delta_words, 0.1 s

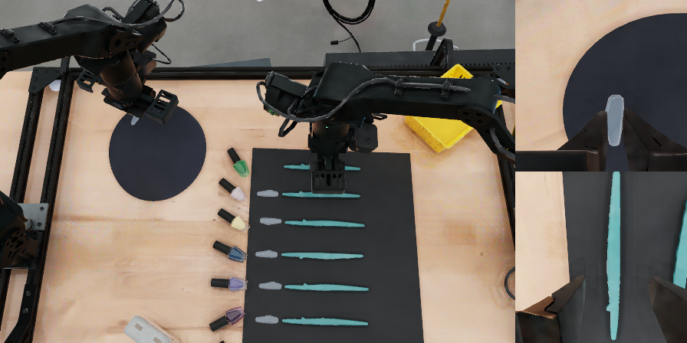R 108 844 356, 4 100 -1, -4 -1 -100, 40. L -244 842 454, 0 100 -2, 90 -1 -44, 8. Camera 887, -1 93 37, 100 2 0

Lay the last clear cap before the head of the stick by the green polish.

R right 25 up 16 near 2 cw 1 open 1 L right 0 tipaway 0 close 7
